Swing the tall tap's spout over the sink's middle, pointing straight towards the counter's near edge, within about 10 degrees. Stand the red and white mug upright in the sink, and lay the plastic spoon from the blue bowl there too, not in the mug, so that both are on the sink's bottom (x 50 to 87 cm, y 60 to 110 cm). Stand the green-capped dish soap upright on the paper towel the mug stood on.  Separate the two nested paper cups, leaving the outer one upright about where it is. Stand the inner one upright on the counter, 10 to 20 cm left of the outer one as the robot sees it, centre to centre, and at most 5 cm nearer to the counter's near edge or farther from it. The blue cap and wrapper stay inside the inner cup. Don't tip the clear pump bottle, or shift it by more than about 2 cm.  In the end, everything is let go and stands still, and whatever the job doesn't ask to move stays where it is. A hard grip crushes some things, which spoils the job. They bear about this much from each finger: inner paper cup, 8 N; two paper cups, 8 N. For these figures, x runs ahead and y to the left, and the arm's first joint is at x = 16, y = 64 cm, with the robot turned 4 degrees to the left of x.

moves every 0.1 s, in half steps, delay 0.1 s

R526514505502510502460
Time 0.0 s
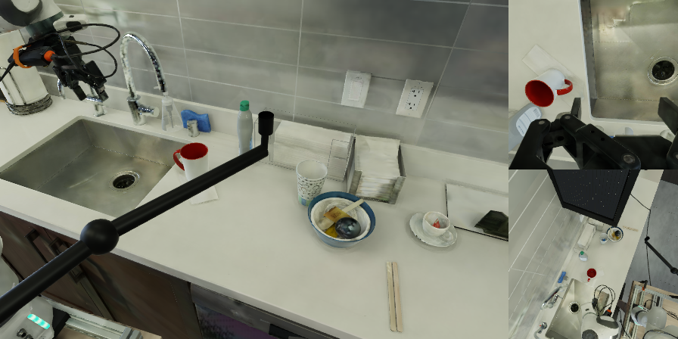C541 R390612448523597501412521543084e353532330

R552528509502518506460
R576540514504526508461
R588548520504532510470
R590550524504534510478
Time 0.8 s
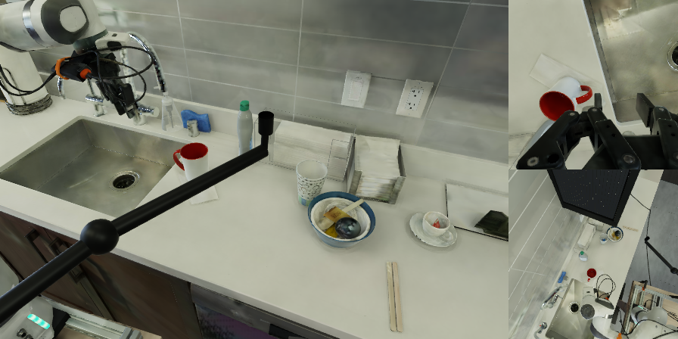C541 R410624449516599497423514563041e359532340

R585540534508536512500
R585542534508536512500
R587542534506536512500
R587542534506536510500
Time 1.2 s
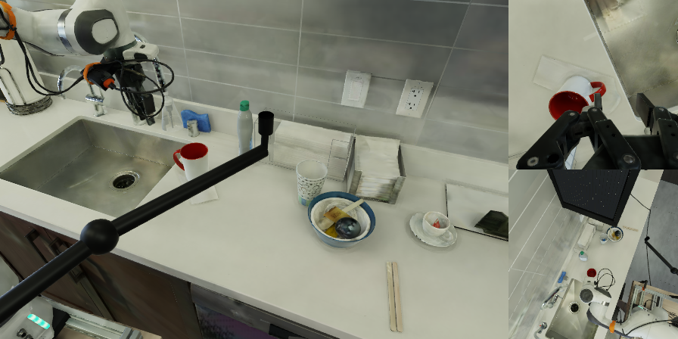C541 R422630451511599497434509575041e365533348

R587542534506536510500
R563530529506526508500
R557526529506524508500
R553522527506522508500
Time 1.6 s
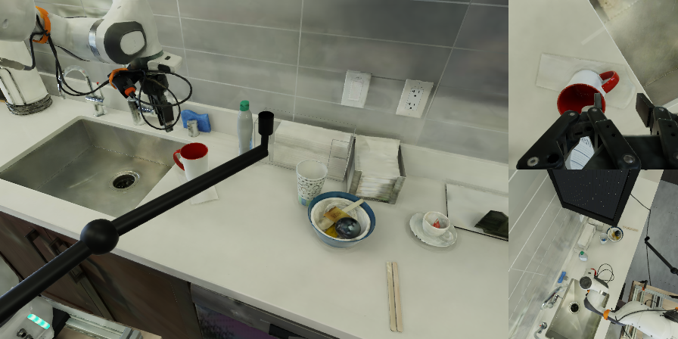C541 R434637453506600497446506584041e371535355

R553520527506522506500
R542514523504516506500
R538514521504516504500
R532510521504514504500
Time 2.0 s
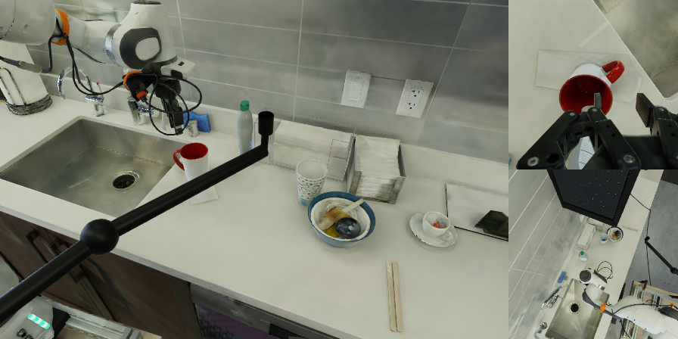C541 R440640455503600498453504588041e375537360

R532510519504514504500
R530508517504512504500
R528508515504512504500
R526506515504512504500
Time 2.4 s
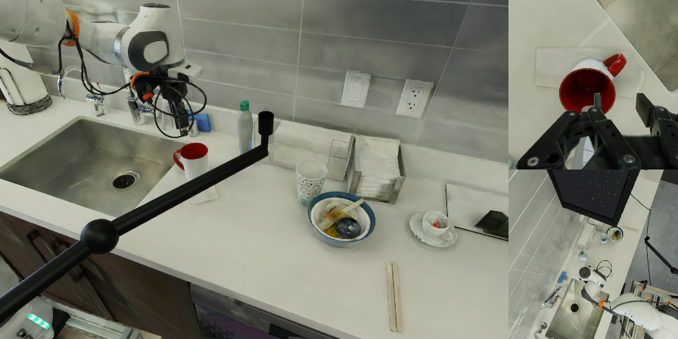C541 R443642456502600498457503590041e377538362

R526506515504512504500
R524506515504510504500
R520504514504508502500
R514502512504508502500
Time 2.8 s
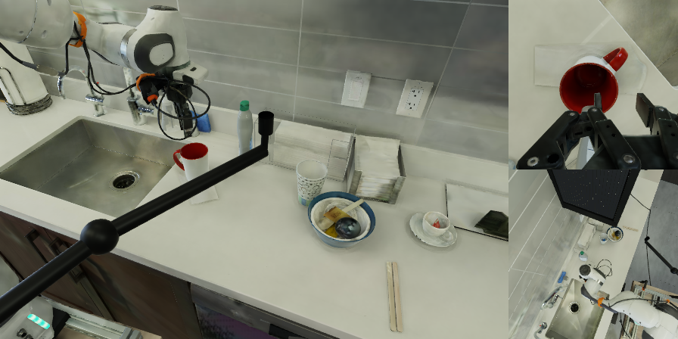C541 R446643456501600498460502592041e379539364

R510498512504506502500
R508496512504506502500
R508496510
R508498510
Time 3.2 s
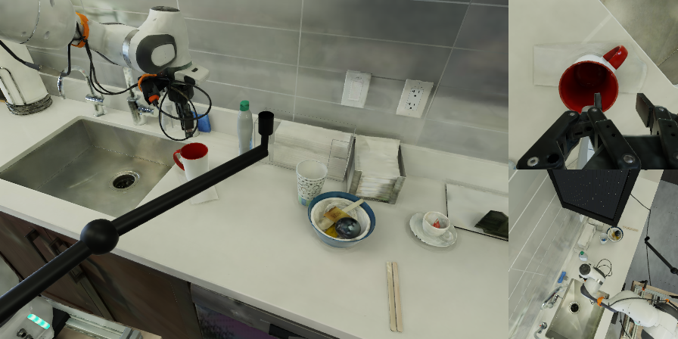C541 R446644457500600499461501592041e380540364

R508498508
R506500506
R502500504
hold
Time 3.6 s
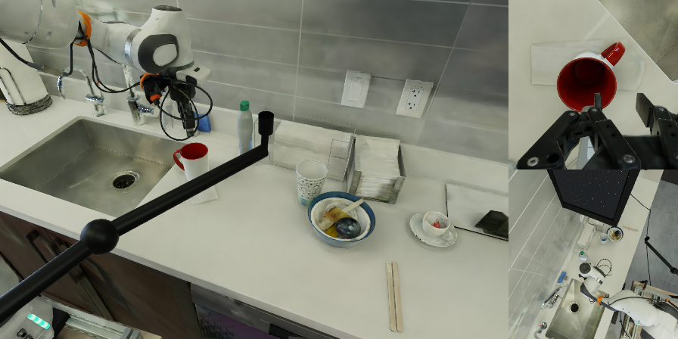C541 R448643458500600500463500593041e380540365

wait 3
R498520500500502500500
R500540502500506500500
R500562502500508500500
R498576500498510500500
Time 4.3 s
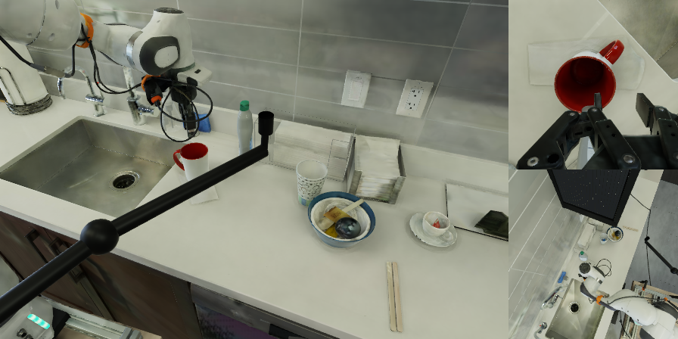C541 R448646459500600500464500593041e381541366

R496574498498508500500
R494566496
R494558496
R494552496
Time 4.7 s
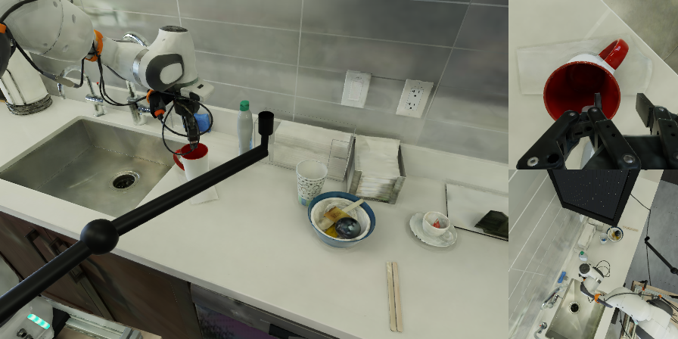C541 R449657459500600500468500595041e384544370

R492534494
R492520494
R492506494500500500460
R492500494500500500460
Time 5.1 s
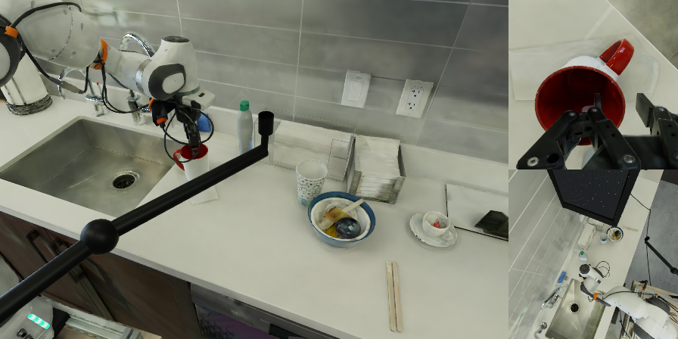C541 R449662459500600499469500595039e385545372

R492500494500500500462
R492500494500498500471
R492500494500498500479
R492498494500498500488
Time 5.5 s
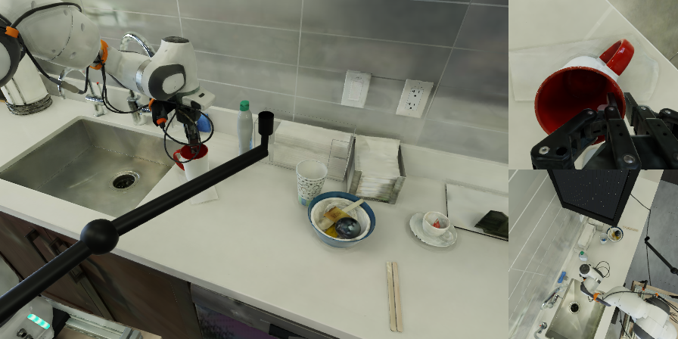C541 R449662459500600499469500595009e385545372

R494498494500498498493
R494498496500498498493
R494498496500498500493
R496498496
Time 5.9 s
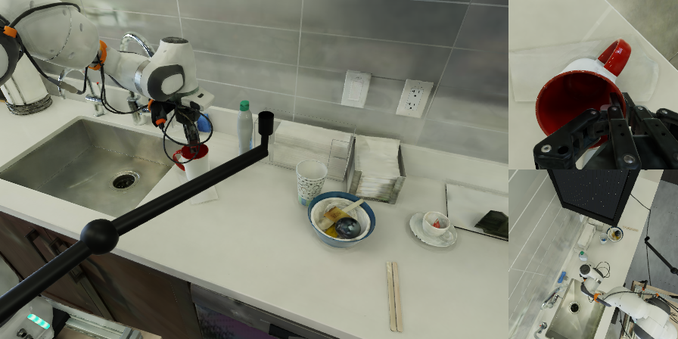C541 R448662459500600500469500595006e385545371

R498498496
hold
hold
R502478500
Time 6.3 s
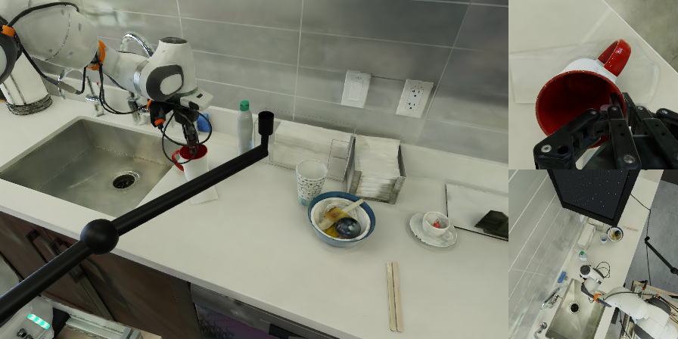C541 R447662459500600500468500595006e384544371

R502458500
R502438500
R502422498
R502432498
R502450500
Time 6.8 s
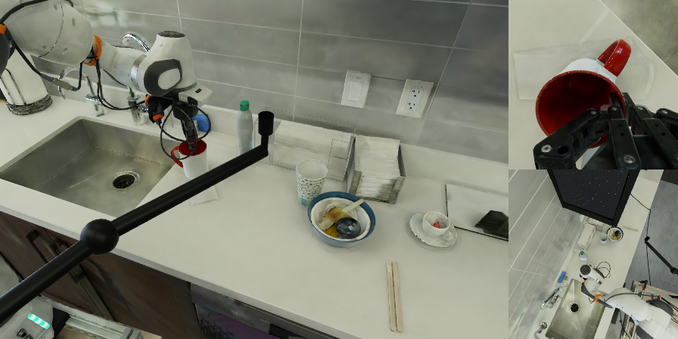C541 R447657458500600501468499595006e383543369

R504470500
R506482502
R506486502
R506486502
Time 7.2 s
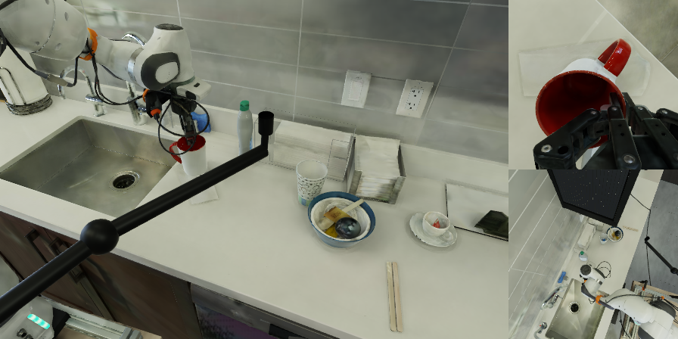C541 R447654458500600501468499595006e382542367

R508486504
R508490504
R508494504
R506500502
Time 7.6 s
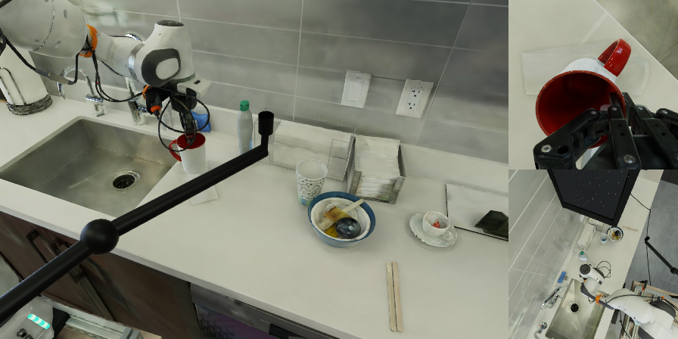C541 R447652458500600500468500595006e382542367

R504504500
R504506500
R504506500
R502504500
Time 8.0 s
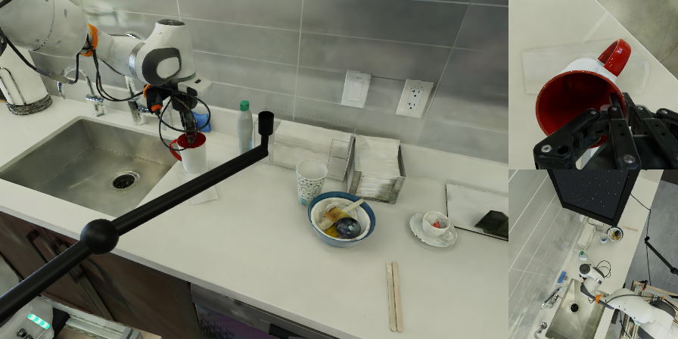C541 R447652458499600500468500595006e382542368

hold
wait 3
R472500505
R442500509
R416500512
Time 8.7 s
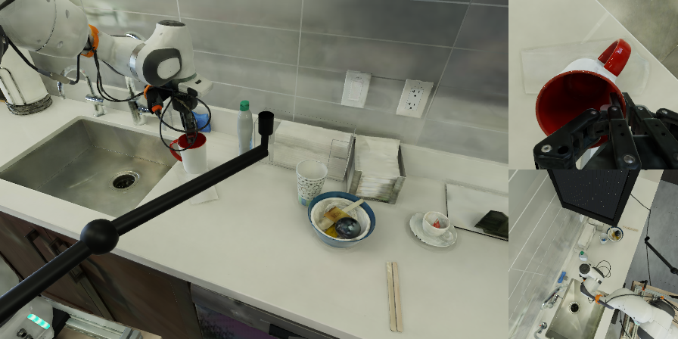C541 R447652459499600499467500594006e382542368

R396498510
R390496504502506498493
R392494500502506496493
R396492496502506496493
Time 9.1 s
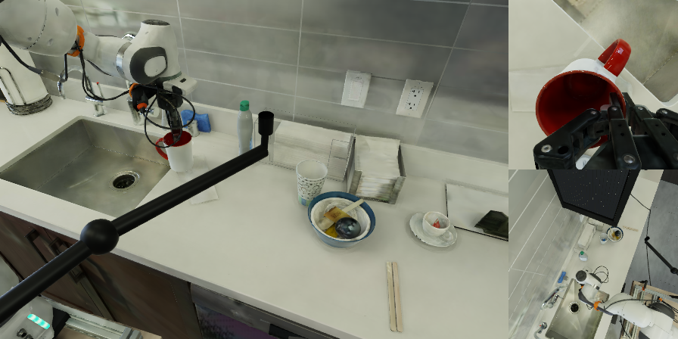C541 R433653463498600498466501594006e378541368

R398494496504506494493
R400494498504506494493
R400496498504506494493
R402496498504506494493
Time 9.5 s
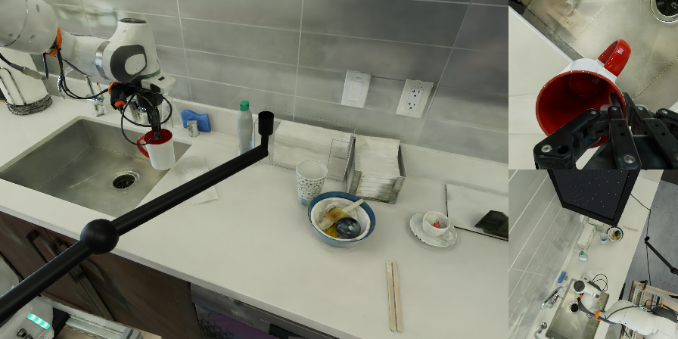C541 R418652465498600498466501594006e374539365

R402496498504506494493
R404496498504506496493
R404496498504506496494
R404498498504506496493
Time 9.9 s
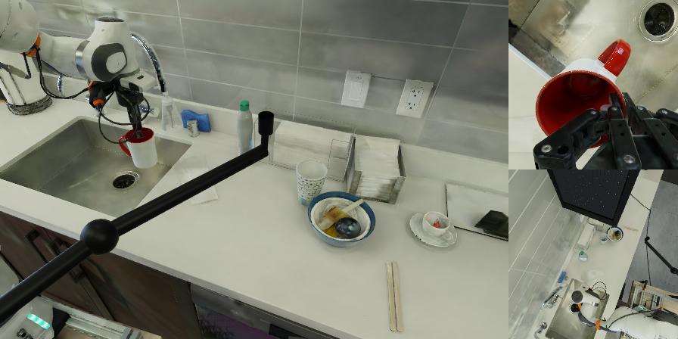C541 R404652466498600498465501594006e370537364

R404498500504506494493
R404498500504508494493
R404498500504508494493
R404498500504506496493
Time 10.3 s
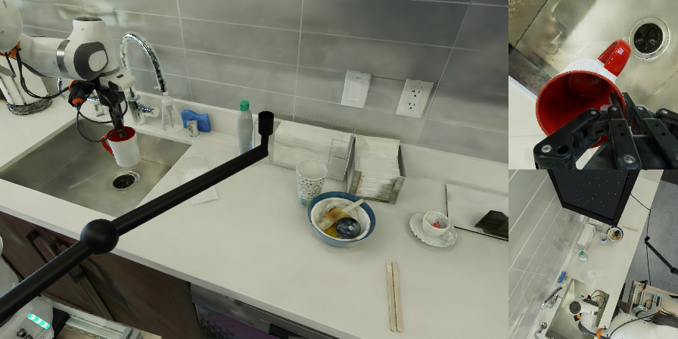C541 R389652468498600497466502594006e367537363

R406498502506506496493
R408502502506506496493
R408504502506506496493
R408510500504506496494
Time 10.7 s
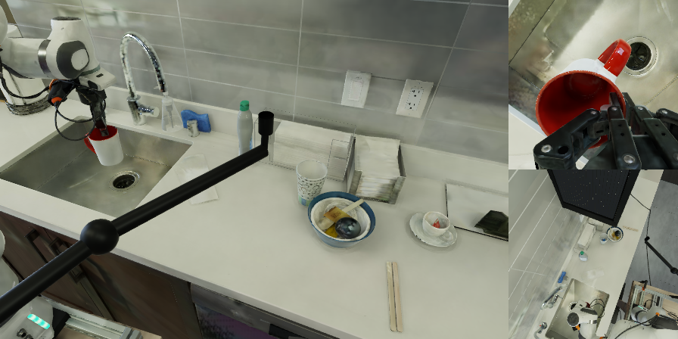C541 R374652470498600498466501594006e364537363

R408514502504506496494
R410522504504506496494
R412532508504506496493
R416544508504506496493
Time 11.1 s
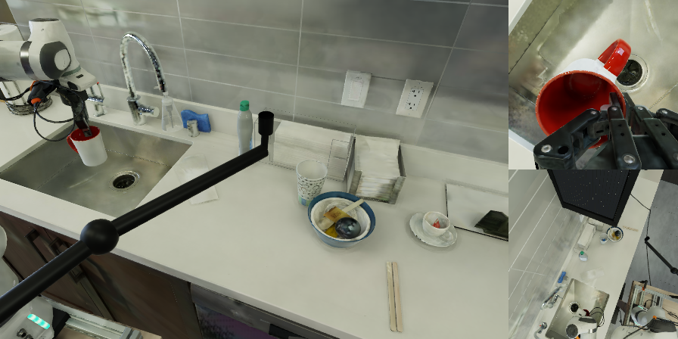C541 R360654471499600498466502594006e361537364

R418554510504506498493
R426566510504506498493
R434574511504506498494
R448584509504506498493
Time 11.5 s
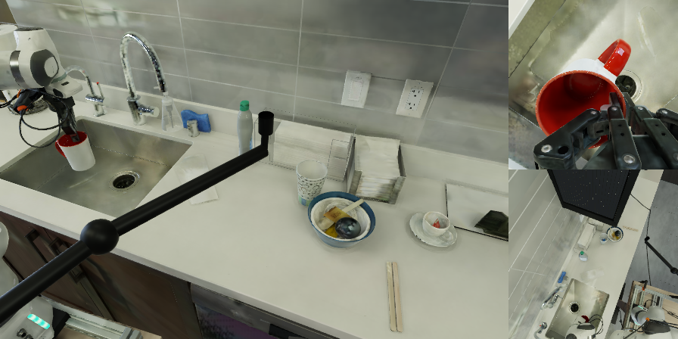C541 R348661472500600498466502594006e360539368

R458592507504506500493
R472598503504506500493
R482602502504506500493
R490602500504506500493
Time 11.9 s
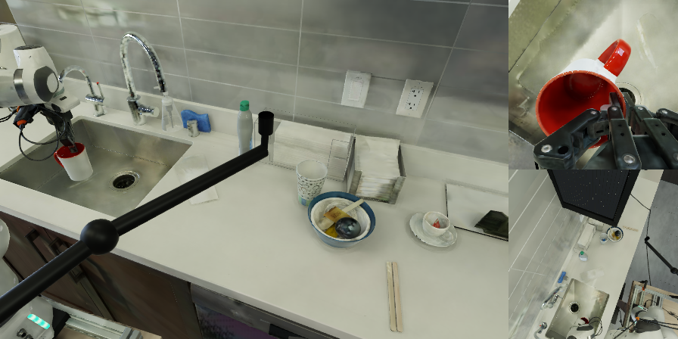C541 R342673473500600498466502594006e360543376

R494602500504506500493
R494598498504506498493
R494590498504506498493
R492570498504506498493
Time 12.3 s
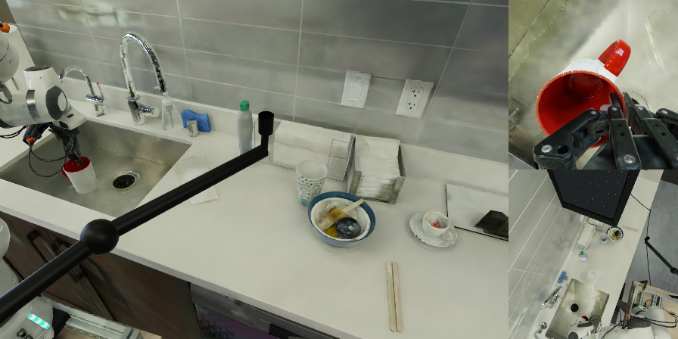C541 R342688473500600498466502594006e361548384

R492558500504506500493
R492546504504506500493
R494540506504506500493
R494534506504504500493
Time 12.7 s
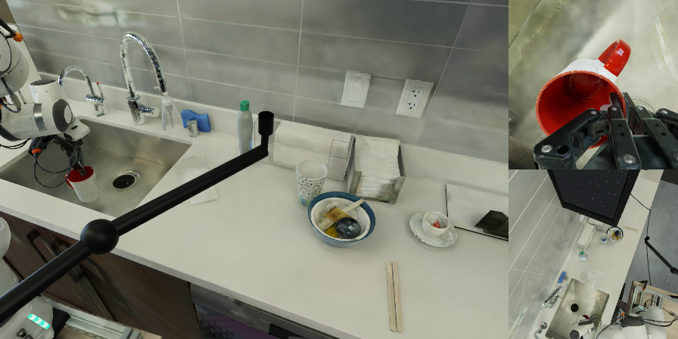C541 R342698473500600498466502594006e361552390

R492530504504504500493
R492526502504504500493
R492522502504506498493
R492520502504506498493
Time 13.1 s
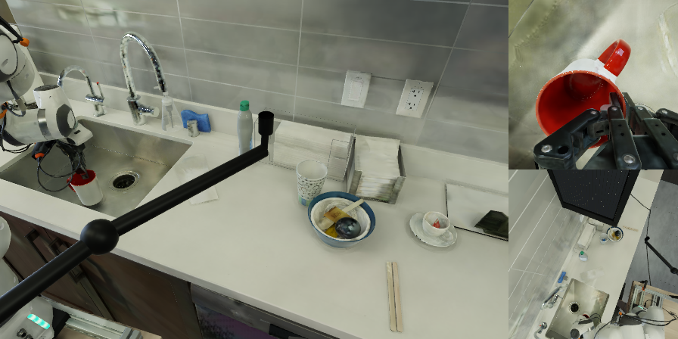C541 R342702473500600498466502594006e361555392

R492520502506506500493
R492520502506506500494
R492514502504504500493
R494508500504504500493
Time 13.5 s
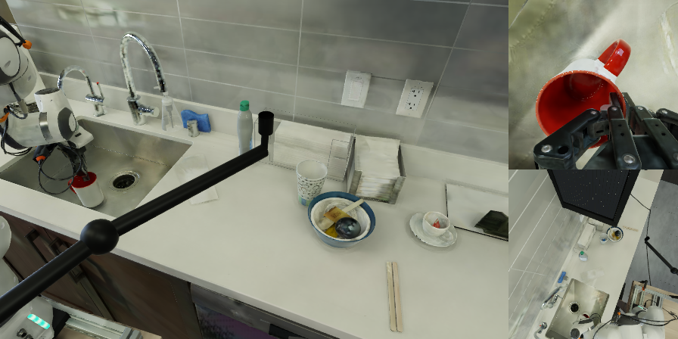C541 R342705473500600498466502594006e361556394

R492504500504504500533
R492502500504504500533
R492502500504504500531
R492504494504504500523
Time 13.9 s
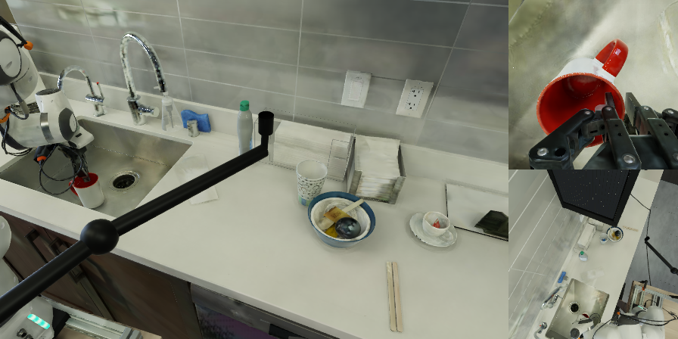C541 R342705474500600499466501594020e361557394

R494504492502504500515
R496506490502504500507
R500504490
R502502492
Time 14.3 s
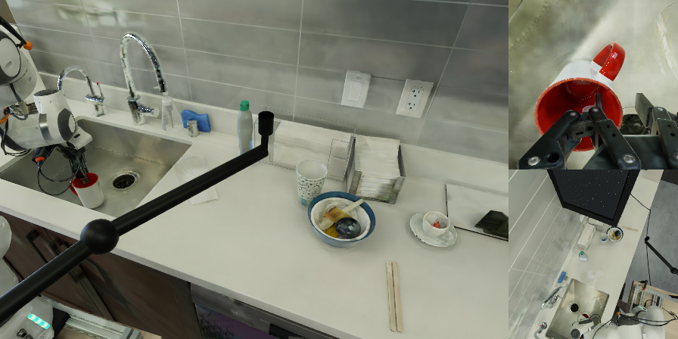C541 R341705474500600500468500595039e360557394

R502500496
hold
hold
hold
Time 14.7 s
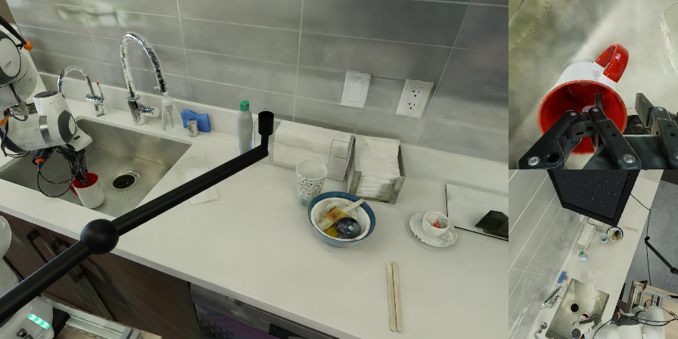C541 R341706473500600500468500595039e360557394

hold
hold
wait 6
R500468498
R500438498
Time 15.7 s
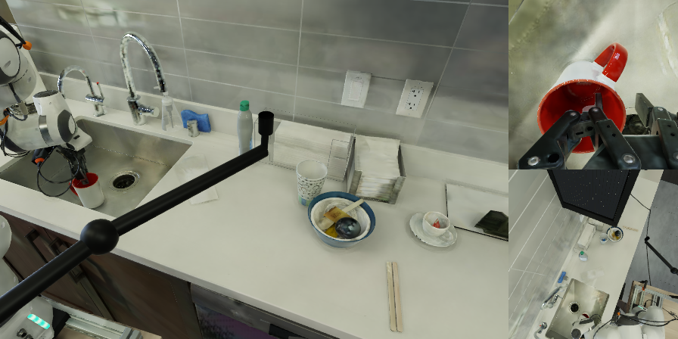C541 R341705473500600500468500595039e360556393

R518396494
R536368487
R555354477
R571352472494498504500
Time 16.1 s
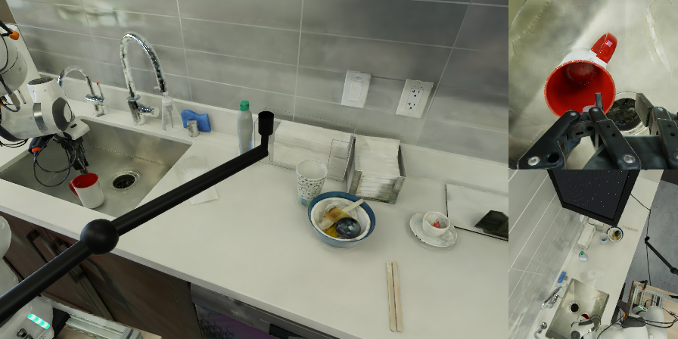C541 R344692475502600502469498595039e360550387

R583360466494496504500
R585368462494496504500
R583390462496494504500
R577410462496494504500
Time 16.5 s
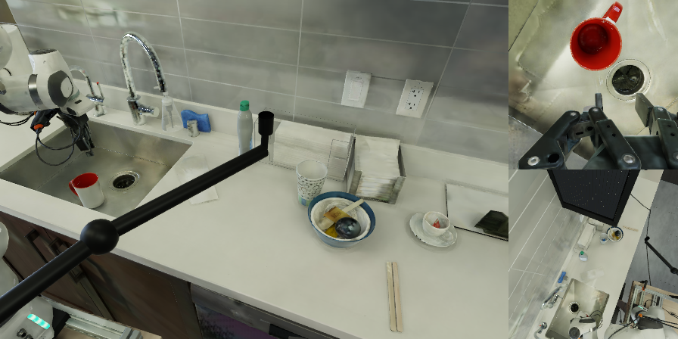C541 R358671473503600502470499596039e362541373

R573434462496494504500
R573448464496494504500
R575460466498494504500
R579466468498494504500
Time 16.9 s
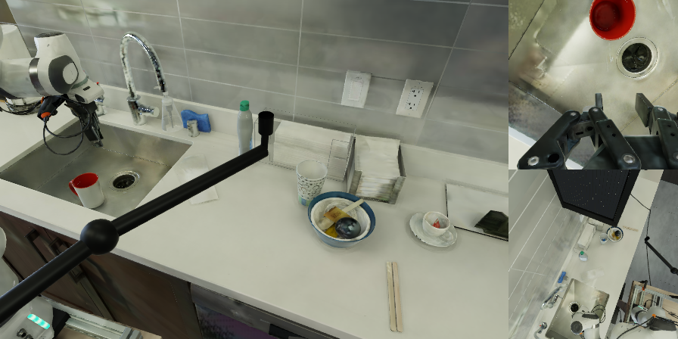C541 R371660469505600502470500595039e363537363

R579470468498494504500
R581476466498494504500
R581480466498494504500
R581484466498494502500
